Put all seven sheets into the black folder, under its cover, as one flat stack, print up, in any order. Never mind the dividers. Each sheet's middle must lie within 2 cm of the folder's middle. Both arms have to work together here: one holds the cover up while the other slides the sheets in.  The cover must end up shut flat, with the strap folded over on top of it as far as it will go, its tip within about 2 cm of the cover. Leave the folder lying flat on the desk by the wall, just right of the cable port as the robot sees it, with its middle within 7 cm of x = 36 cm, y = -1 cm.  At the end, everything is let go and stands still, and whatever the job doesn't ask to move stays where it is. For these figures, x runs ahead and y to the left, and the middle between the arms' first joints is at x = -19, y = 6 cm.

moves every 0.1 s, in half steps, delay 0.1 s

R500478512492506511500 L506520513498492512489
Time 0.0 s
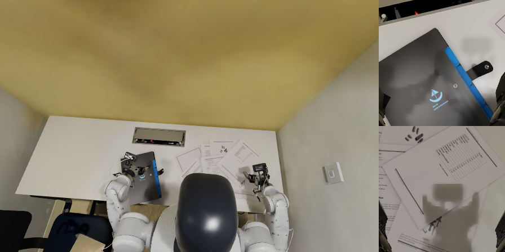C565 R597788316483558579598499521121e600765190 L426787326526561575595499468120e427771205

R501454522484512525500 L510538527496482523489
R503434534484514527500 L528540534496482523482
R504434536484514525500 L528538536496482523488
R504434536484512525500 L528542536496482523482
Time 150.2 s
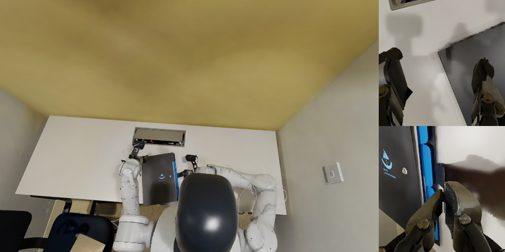C565 R490830316437576515578562512002e596747282 L419806342500580560596518477070e428778229

R562500496
R562498496502502500499
R568498495502504500499
R562498498 Le484496499
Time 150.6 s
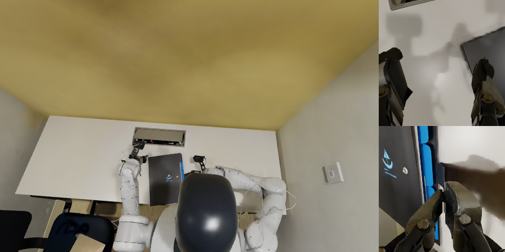C565 R503830314437576516578562511002e606744277 L419806342500580560596518477070e428778229

R562498498 Le481494497
R566496496500502502499e547488462
R562500498e541490463
R560498497500504500499
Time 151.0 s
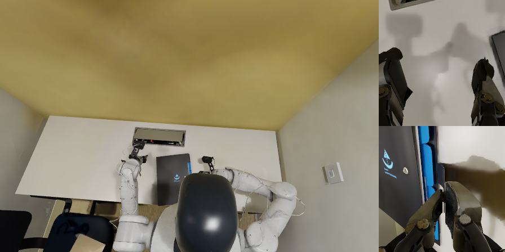C565 R518830314438576518578562509002e616740270 L419806342500580560596518477070e426777229

R566496494
R562498496502504500499
R562500498
R566498496500502500499 Le482494499
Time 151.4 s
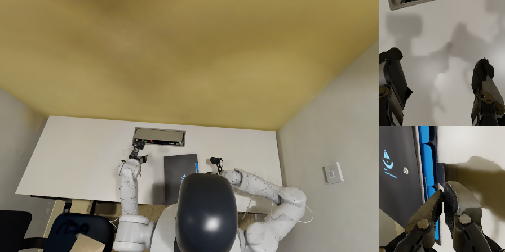C565 R530830312438576519578562508002e623737263 L419806342500580560596518477070e425777229

R565498500 Le481494497
R557498501502504500499 L527506504498502500500
R557498501 L558510509497504496500
R563500500500504500499 L577512514497508496500
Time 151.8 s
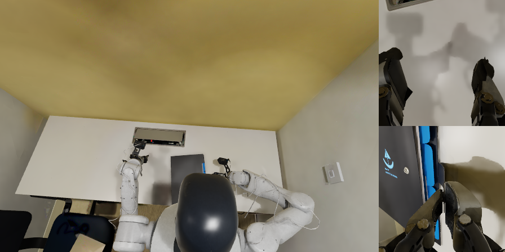C565 R541830312438576520578562506002e627734258 L423807343500580560595517476070e425777229

R543498503 L550508510
R543500505502504498499 L550508508497504496500
R549498504502506500499 L560510511495506497500e503502518
R564500506500510500499 L575512512497508496500e505502521
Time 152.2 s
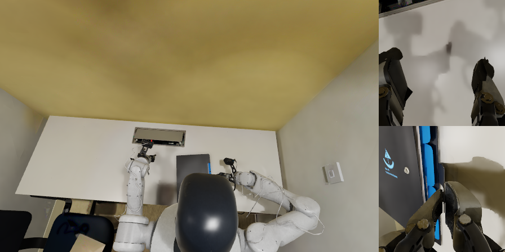C565 R552830312439576523579562503002e630732253 L437810345505582558595515471070e429778232

R544500507500506500499 L548506509
R542498512502506500499 L550508508498504498500
R549498515502508500499 L560510511496504499500
R564500518500510498499 L575512512495508497500
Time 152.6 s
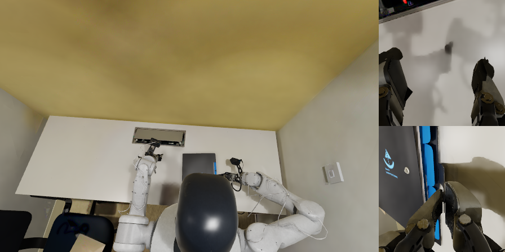C565 R562830313440576526579562499002e632730249 L448812347508582556594513467070e431778236

R543498513500506500499 L550508508
R534498525502506500499 L548508509498504498500
R532498535502506500499 L560512511498504498500
R535496545502506500499 L575512512497506496500
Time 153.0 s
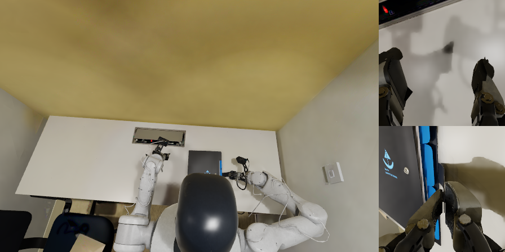C565 R569830317441576528579562496002e633729248 L458813349510583554593512464070e435779240

R523496533 L550510508
R514496534 L548508509498504498500e505498519
R507498543 L558512509498506498500e510498525
R508496553 L573512511498508498500
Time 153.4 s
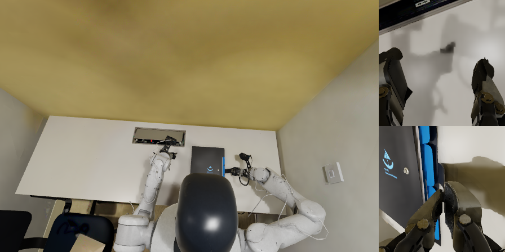C565 R573830325442576529578562495002e632730251 L471815351514584552591510460070e440779244

R506496538 L548510507
R504496536 L548508509498504498500
R499496545 L558512511495504497500
R500496553 L573512513495506497500
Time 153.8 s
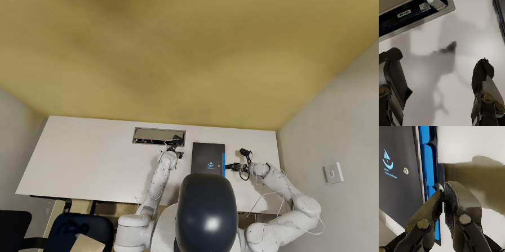C565 R574830332442576529579562495002e629731256 L483817353518585550590507456070e445778249

R500496536 L546510509
R500496536 L546510507498504498500
R499498547 L558512509498506498500
R499496555 L571512511497506496500
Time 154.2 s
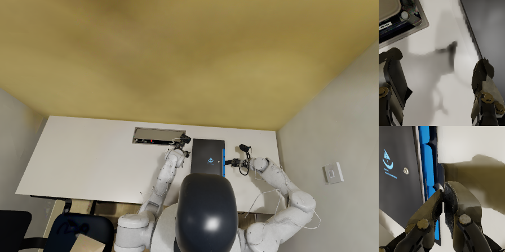C565 R574830340442576529578562495002e626733261 L495819355521585548588505452070e450777253

R500496536 L546510509
R500496536 L544512509498504500500
R499496545 L556514511498506500500
R500496551e470520527 L566512510496506499500
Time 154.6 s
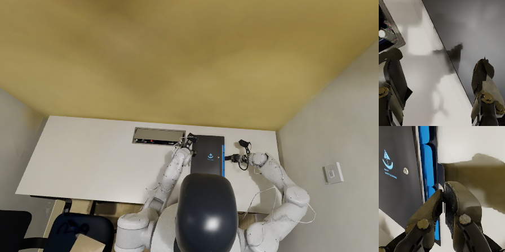C565 R575830347442576529579562495002e622735266 L505821357523586546586504449070e455775257

R500496536e478516518 L544510507
R498500529 L534508509498502498500
R498500527 L532510507e498490527
R498498527 L531508505498502498500e494490527
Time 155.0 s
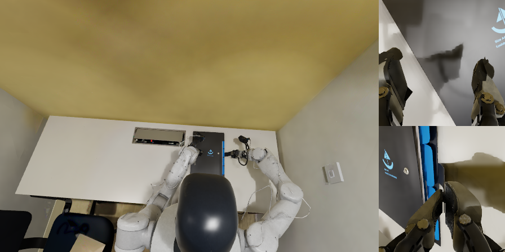C565 R575830354442576529579562495002e617737271 L516823358526586543585501447070e460773262

R499498522 L519508507
R499498518 L513508506
R498498514 L513506504500502500500
R500498512 L509506503
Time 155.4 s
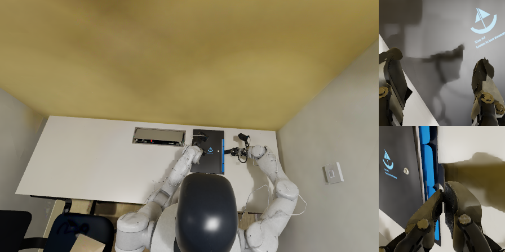C565 R575830358442576529579562495002e614739274 L521824359527586542583501445070e461770266

R500498510 L507506503
R499498508 L507506503e487494518
R497498509 L505506503e485494521
R498498511 L499506506
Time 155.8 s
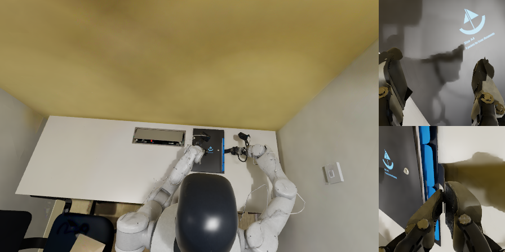C565 R575830359442576529579561495002e612739275 L524824359528586542583500444070e461769268

R497498509 L500506502498500500500
R499498504 L498504502
L494504503
L494504501
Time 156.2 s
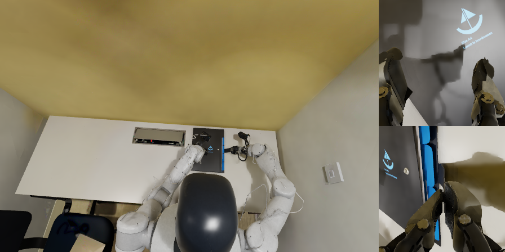C565 R575830360442576529579561495002e612739276 L525824360528587541582500443070e461769269

L494504501
L494502501
L494502501
L496502501
hold
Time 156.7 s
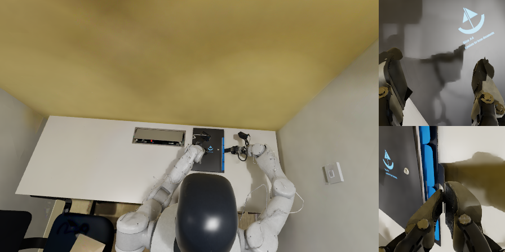C565 R575830360442576529579562495002e611739276 L524824360528587541583500444070e461769270

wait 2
R494494501496498501519 L500530500
R488490500492496501519 L500560500
R490490504494496499514 L497556494
R490492504494496499523 L499534496
